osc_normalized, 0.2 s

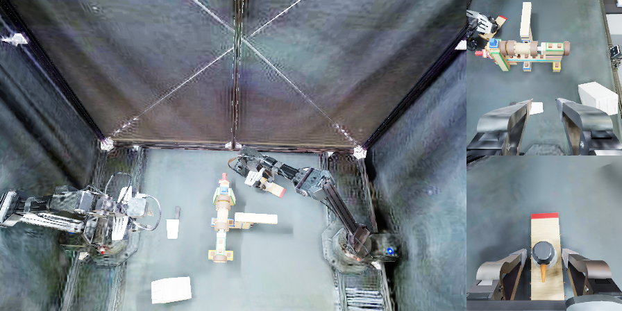R 257 -155 30, -26 -53 -81, -87 50 -5, 51. L 1 254 332, 1 -59 -81, -100 0 -1, 29. Camera -220 6 1246, 44 0 -90, 3 -100 2

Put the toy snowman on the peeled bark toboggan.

[-0.001, -0.001, 0.001, 0.000, 0.000, 0.000, -0.70, 0.000, 0.000, 0.000, 0.000, 0.000, 0.000, 0.02]
